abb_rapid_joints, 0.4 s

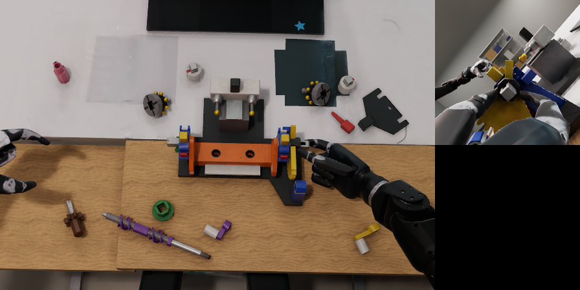R joints -44 -38 54 25 78 17 11, 508 -120 83, 16 96 22, 65 6 -76, 26, tips 10 92 162, 10 142 177, -5 101 117, -19 108 113, -38 117 111. L joints -33 84 -49 -5 -43 -11 -11, 400 315 183, -7 -82 -57, 98 -17 13, 60, tips 9 92 160, 11 172 162, 26 112 111, 34 109 111, 57 108 108. Camera 119 -9 1117, 35 3 -94, 10 -100 0
T_ROB_R: MoveAbsJ [-43.7,-37.7,54.4,25.2,77.9,16.9,10.8], vmax, fine, tool0;
T_ROB_R: g_MoveTo 26.0;
T_ROB_R: Set_thumb [10.4,92.1,162.3];
T_ROB_R: Set_index [10.4,141.6,177.3];
T_ROB_R: Set_middle [-4.9,100.5,117.4];
T_ROB_R: Set_ring [-19.4,108.3,113.1];
T_ROB_R: Set_little [-38.3,117.1,110.5];
T_ROB_L: MoveAbsJ [-32.6,83.6,-49.1,-4.6,-43.0,-11.2,-10.6], vmax, fine, tool0;
T_ROB_L: g_MoveTo 60.3;
T_ROB_L: Set_thumb [9.0,92.2,159.7];
T_ROB_L: Set_index [10.5,171.7,161.7];
T_ROB_L: Set_middle [25.8,112.5,111.1];
T_ROB_L: Set_ring [34.2,109.0,110.9];
T_ROB_L: Set_little [57.4,107.9,107.6];

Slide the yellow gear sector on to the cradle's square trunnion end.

T_ROB_R: MoveAbsJ [-43.8,-37.8,54.6,25.3,77.9,16.9,11.0], vmax, fine, tool0;
T_ROB_R: g_MoveTo 12.8;
T_ROB_R: Set_thumb [10.4,91.9,162.3];
T_ROB_R: Set_middle [-4.9,100.5,117.3];
T_ROB_L: g_MoveTo 64.0;
T_ROB_L: Set_thumb [9.0,92.6,159.6];
T_ROB_L: Set_index [10.6,171.2,161.8];
